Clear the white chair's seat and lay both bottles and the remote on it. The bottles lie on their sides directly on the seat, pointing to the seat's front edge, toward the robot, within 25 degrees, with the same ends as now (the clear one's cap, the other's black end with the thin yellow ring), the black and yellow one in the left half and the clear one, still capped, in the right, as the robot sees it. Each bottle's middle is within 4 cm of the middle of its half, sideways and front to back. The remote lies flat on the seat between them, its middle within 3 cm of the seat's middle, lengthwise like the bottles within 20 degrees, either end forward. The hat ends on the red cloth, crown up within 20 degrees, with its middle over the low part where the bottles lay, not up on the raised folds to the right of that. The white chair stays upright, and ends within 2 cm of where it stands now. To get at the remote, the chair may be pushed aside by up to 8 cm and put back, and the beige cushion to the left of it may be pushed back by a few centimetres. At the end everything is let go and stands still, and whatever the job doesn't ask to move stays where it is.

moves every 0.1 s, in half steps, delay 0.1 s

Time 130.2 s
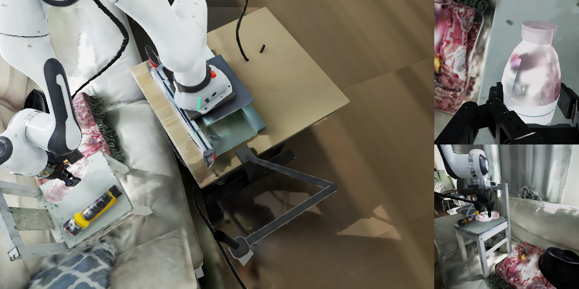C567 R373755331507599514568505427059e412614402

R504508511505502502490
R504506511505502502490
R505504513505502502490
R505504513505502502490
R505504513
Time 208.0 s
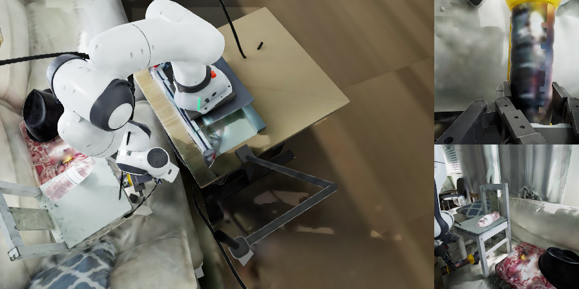C567 R433812350476596517474477594045e430641345

R570368476494556502490
R561360476495552509490
R556352473494550513490
R539346469496542521490
R525342466496536527490
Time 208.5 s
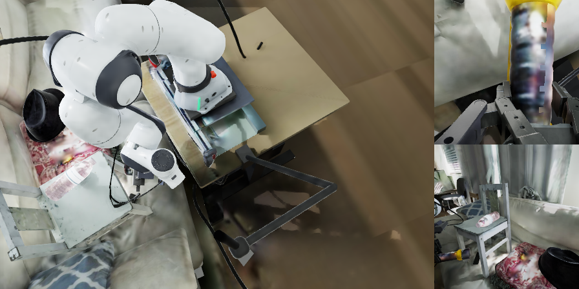C567 R445792347480595524509478597045e438622347

R502340461500522532490
R484342455503510533490
R458354443506490526490
R440366431510476520490
R421390421512462508490
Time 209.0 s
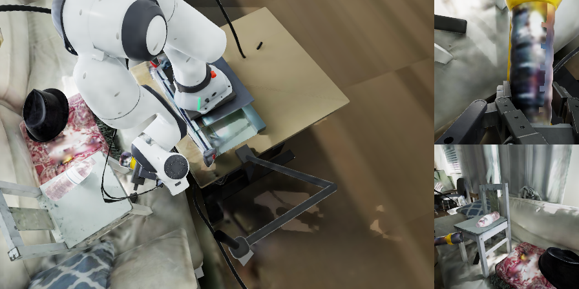C567 R446769339467590529525478594045e452602356

R410410415514454499490
R402434410515450490490
R398452405516448485490
R394468402515446483490
R398476401515444483490
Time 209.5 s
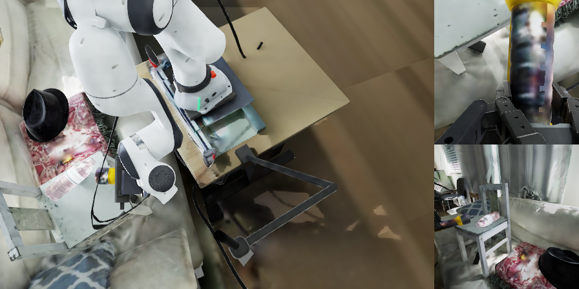C567 R431756327461588528498469595045e454595364

R400488400512444482490
R401498397512444482490
R398510396510442483490
R398518394508442482490
R403532401507446484490
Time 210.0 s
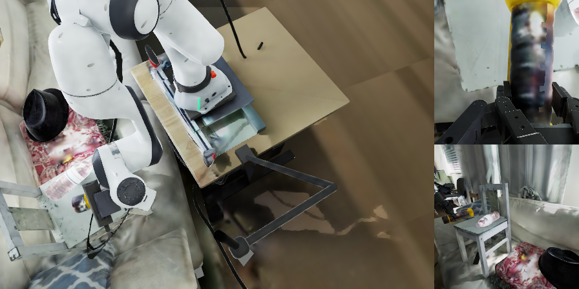C567 R414753314461589523464462585045e448598364

R409546407503450486490
R433552423498462490490e429564479
R453554437494472491490e439558481
R469540450493480494490
R479524457492486497490
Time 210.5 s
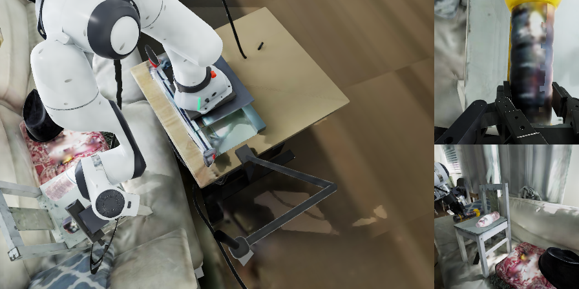C567 R403760306463591520445461573045e439605361

R481508458492488497490
R481498458491490499490
R482494460491490499490
R481496462491492499490
R484498470493492499490
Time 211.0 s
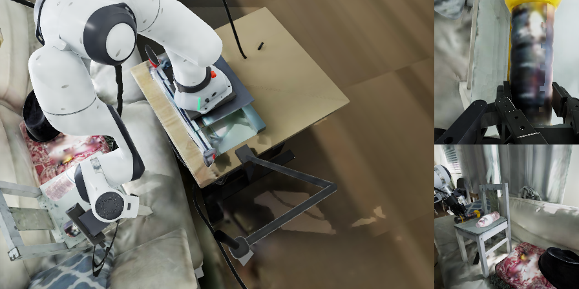C567 R403762304463591518442462572045e437608360

R489502483495496498490
R494504491
R501504497
R504502499
R504500500
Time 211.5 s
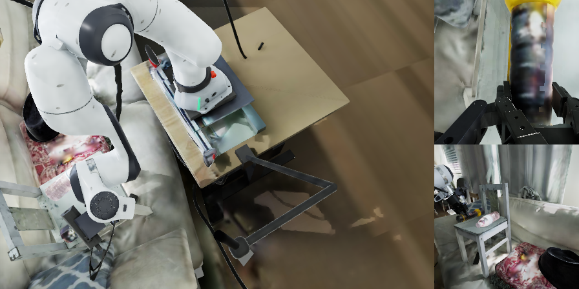C567 R401762301463592515440465572045e435609360

hold
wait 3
R500506504
R500514506
R499520507
R499526509
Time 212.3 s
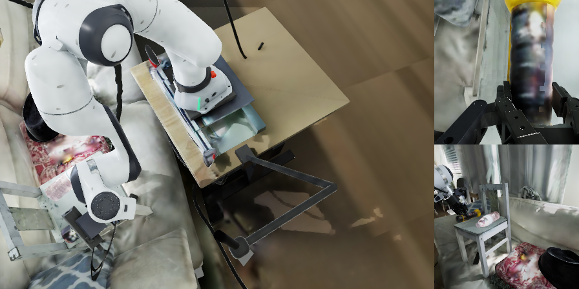C567 R401763301464592515439464571045e435609360

R498522505
R497516503
R498512501499502503514
R498510501499502503513
R498510501499502503513
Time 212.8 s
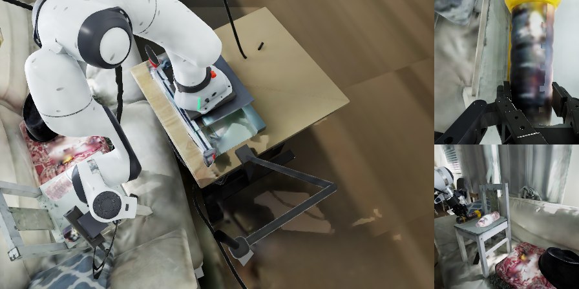C567 R401765302463592515439464571047e435610359

R498510501499504503508
R501510502
R503510501
R503508501
R502504499
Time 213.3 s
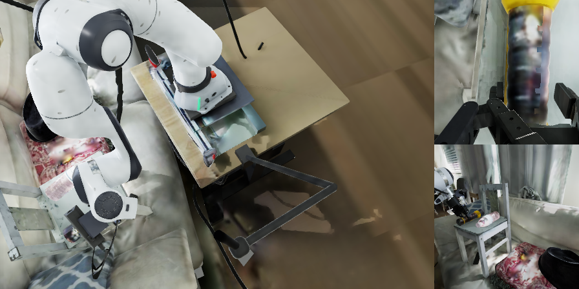C567 R401765302462591515440464572058e435611359

hold
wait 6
R508478499
R516458496
R529428497499506498500
R542400503499512496500
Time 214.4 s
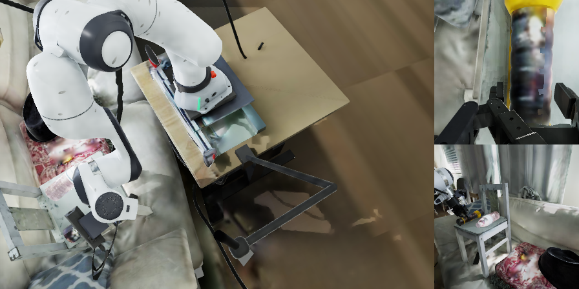C567 R401765300462592514440464572058e436610359

R550390528497530493500
R552390555499544492500
R550408581499568487509
R551426596499586486509
R554446599495602483507
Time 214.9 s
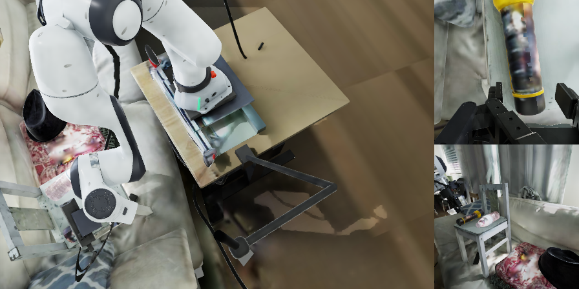C567 R408750301471594516459473587064e441601365

R555460594495612483500
R556470586497616482500
R556474577497618482500e509468555
R558476565499618481500e505472552
R557478557501618480500
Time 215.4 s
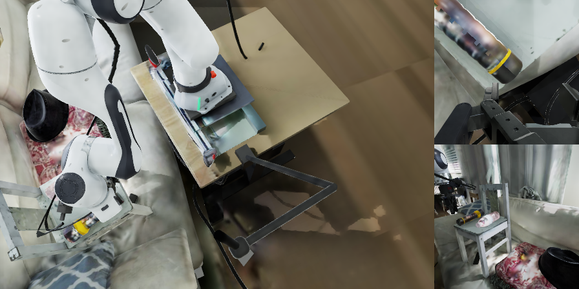C567 R415746312496598521524480595067e443595373

R554478549503618480500
R552478539503618480500
R547476531504618479500
R544476523505618481500
R535476516505618481500
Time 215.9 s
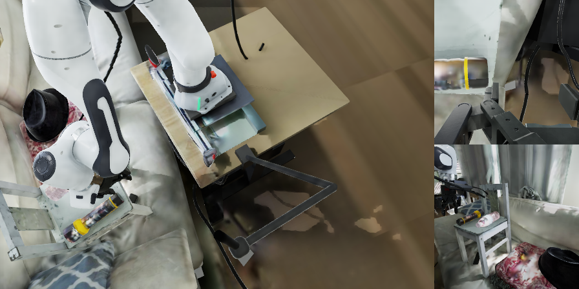C567 R421745318523596513581473553067e441593380

R530478512505616481500e512480541
R523478510504616479500e510480541
R519478510506616478500
R511480511507616476500
R506480509509616475500
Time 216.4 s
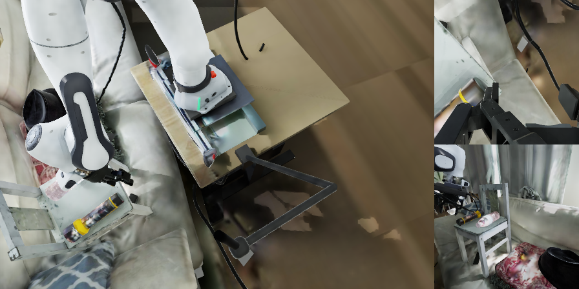C567 R422743318538592492591461484067e440592385

R499480509511616474500
R494480511510616472500
R488482513510614472500
R485482517510614470500
R483484522511614468500e515484533
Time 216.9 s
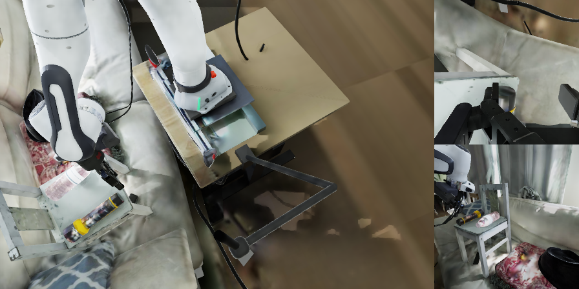C567 R418743319538586467547451426067e440591389

R482486524510614466500e513486532
R480490530509612464500
R478494532509612462500
R480498536506612461500
R482500537505612459500
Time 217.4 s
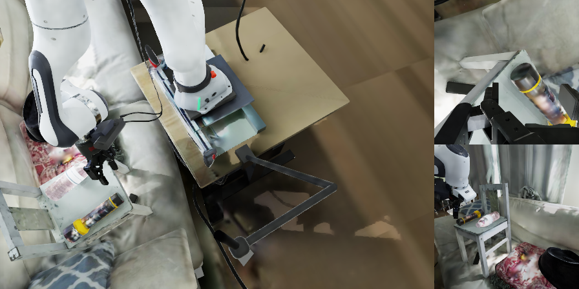C567 R411743324524582449475454415067e439590394

R488504539505610457500
R490506540504610455500
R496510538502604456500
R503514535500598457500
R510516526498584462500
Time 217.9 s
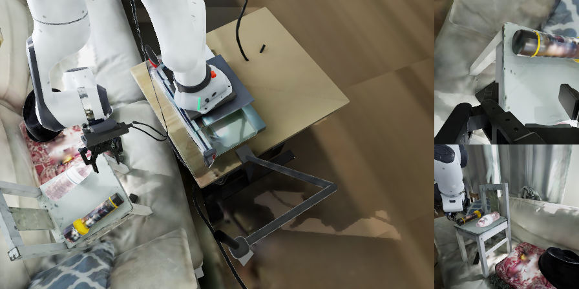C567 R407745333506581441416472453067e438590397

R514518520497572467500
R513514512496552474500
R513512506496538480500
R508506499496524489500
R507500495497516493500
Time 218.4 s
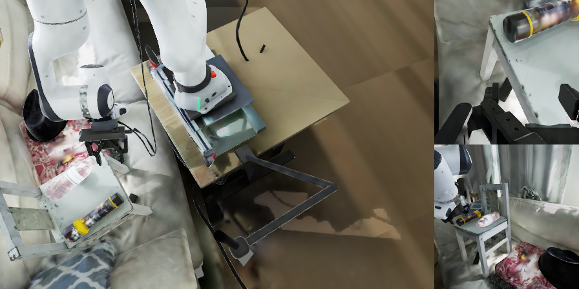C567 R408748337498581441401488487067e436591398

R503498492497510497500
R503496492497506497500
R501494491497506499500
R501494493
R501494493
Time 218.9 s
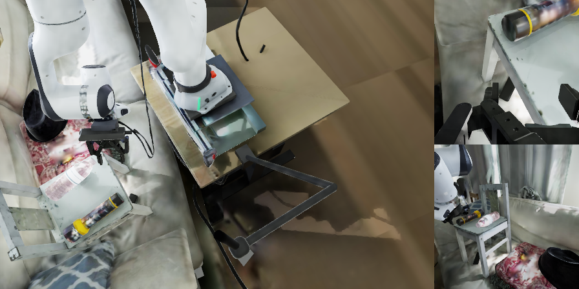C567 R409749338498581441401491491067e435592399

R501494493
R501496493
R500496496
hold
hold
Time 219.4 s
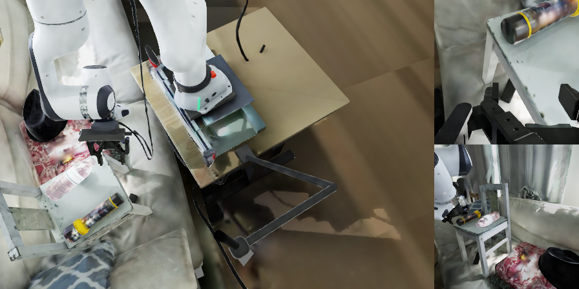C567 R409749337497580440401491493067e435592399

hold
hold
hold
hold
hold
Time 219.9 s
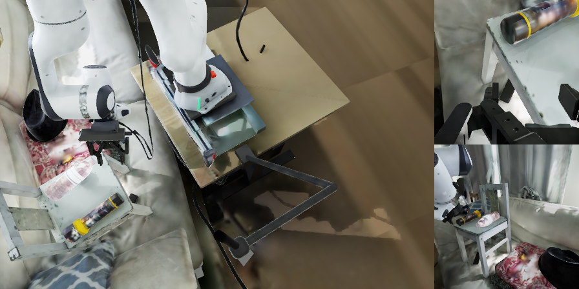C567 R409749337497580440401491493067e435592399

R513514506499498498500
R526530511498498494500
R549560521498496490500
R568588529499496486500
R575614531497492482500
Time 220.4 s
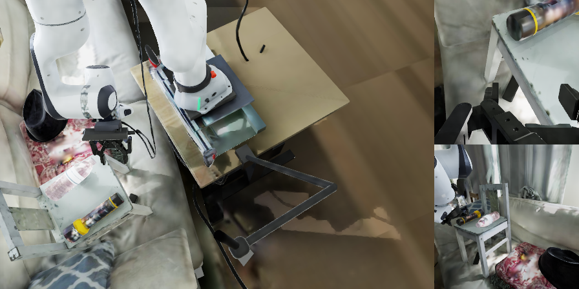C567 R412751339498580440401492492067e432594399

R578630527497488482500
R564644520496482484500e376630487
R551654514496478489500e381644476
R535662506492474497500
R526666500490470502500
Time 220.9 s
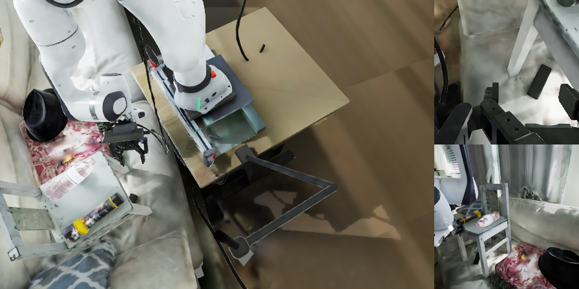C567 R423771344508578438401498485067e416609400

R516670498487470510500
R511672500485474512500
R508674499487480516500
R506674500488486518500
R503674497495494515500
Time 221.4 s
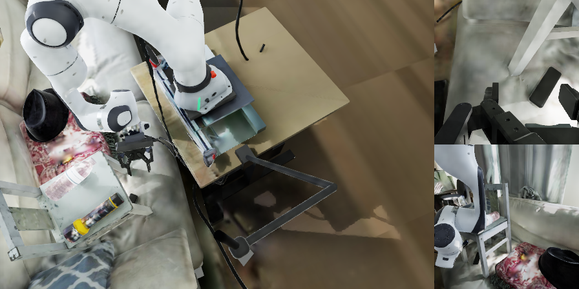C567 R423795342509573432405487473067e402635396

R500674494503502512500e484664448
R493664488510514504500e496648441
R488652481513522499500
R485626478510528494500
R484602481508534493500
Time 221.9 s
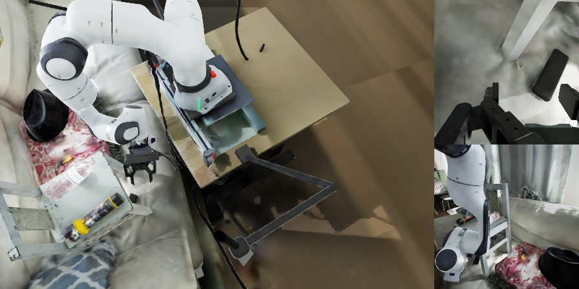C567 R419820338498573432404481482067e399659392

R484580487505534491500
R487564488500536489500
R489550489497534488500
R493544488496534489500e509544486
R494538490496532489500e509538486
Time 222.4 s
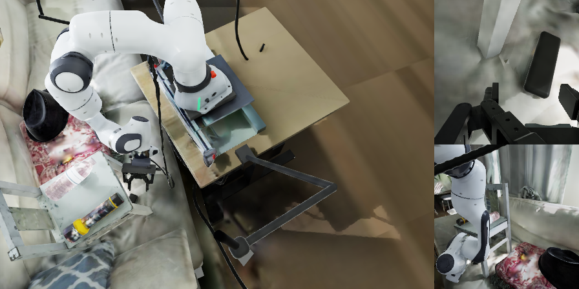C567 R412830333485574434402483503067e400669390

R498534490495532487500
R500532489495530487500
R501530487493530488500
R501530487491530488500
R502528488491532488500e509536494
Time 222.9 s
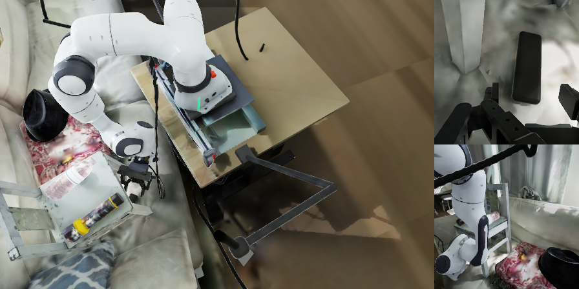C567 R407832330474571435404486524067e400673390

R501528491491532488500e507534495
R503528490491530488500
R504526490491528488500
R504524490491528488500
R510524494492522490500
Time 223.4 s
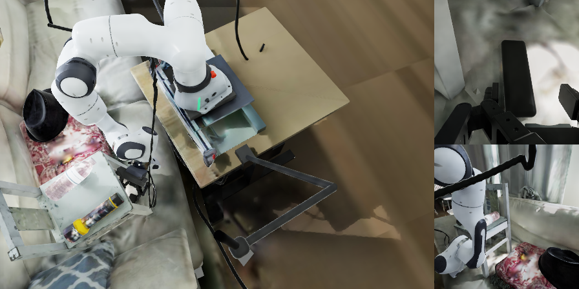C567 R402833326464569437410491542067e401676390

R514522499494516491500
R521522504495510493500
R524522506497506493500
R526520507497504493500
R526520505499502492500
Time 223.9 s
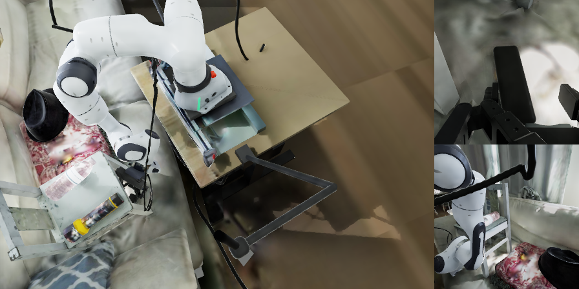C567 R400833325459567438414493550067e401678391

R523518504
R516514502
R509508501
R503502501
hold
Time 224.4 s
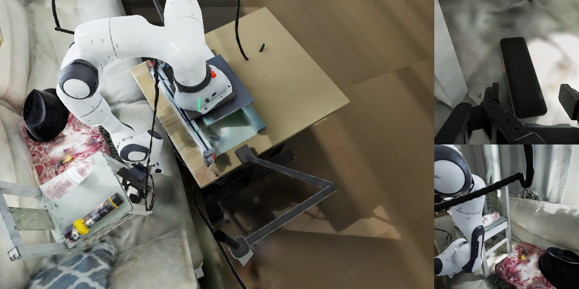C567 R403836326460568439414496551067e401680391

hold
hold
hold
hold
hold
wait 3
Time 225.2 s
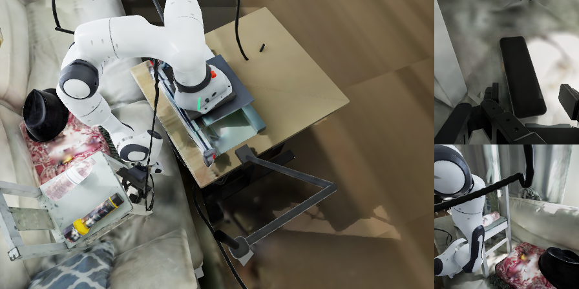C567 R403836326460568439414496551067e401680391

hold
hold
hold
hold
hold
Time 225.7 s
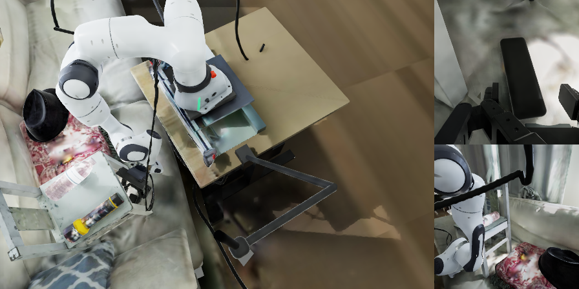C567 R403836326461569438414496550067e401680390

hold
R501504497
R498508494498498501500
R496510491
R494516490497498499500
R490520487497498499500
R490524487
R492528486497498499500
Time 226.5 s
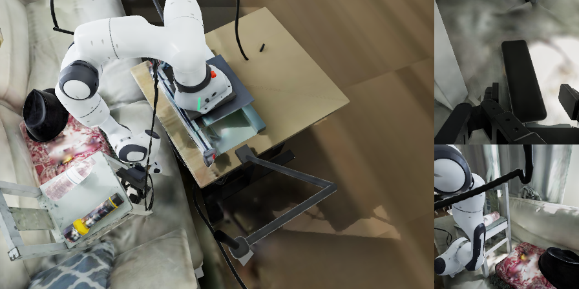C567 R402836324463568437413497549067e402680390

R495532487e513528478
R498532490e513528478
R499536492
R501536491
R500534494
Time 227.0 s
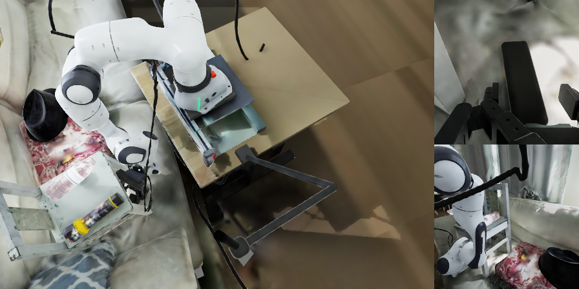C567 R401838323464568436412498547067e403681387

R499534498
R500532500
R500532500e513528489
R501530497e513526484
R500528496
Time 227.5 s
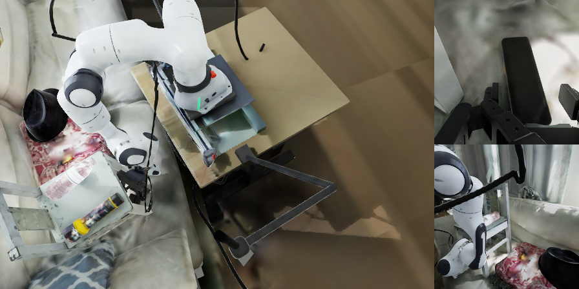C567 R401840323464568436412498547067e403683385

R500526494
R499524496
R499524498
R500524500
R500524500
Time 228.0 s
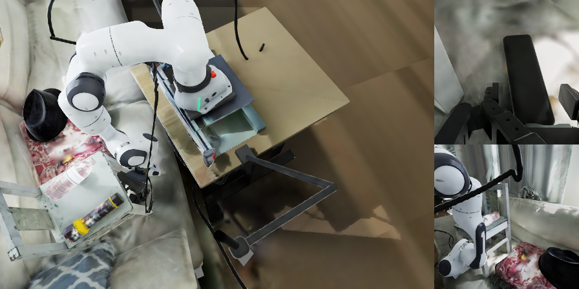C567 R401842323465568436412498547067e404684383

R500524500
R500524500e511524489
R499524498e513524489
R500500500500500500500
hold
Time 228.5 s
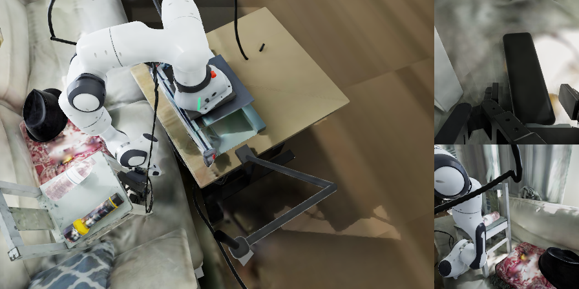C567 R401842323465568436412498547067e405684383

hold
hold
hold
hold
R501500502500500500485
